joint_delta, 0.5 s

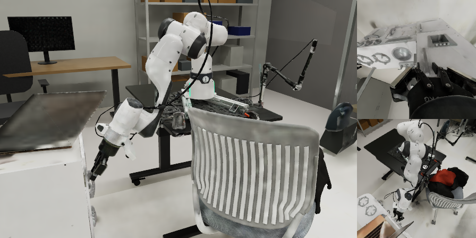R joints -33 75 -28 -86 -12 177 72, 633 377 16, 53 -6 -85, 11 99 0, 45. Camera 662 1463 639, -32 -88 -35, -94 34 0

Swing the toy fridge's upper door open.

R501508500512500491498499
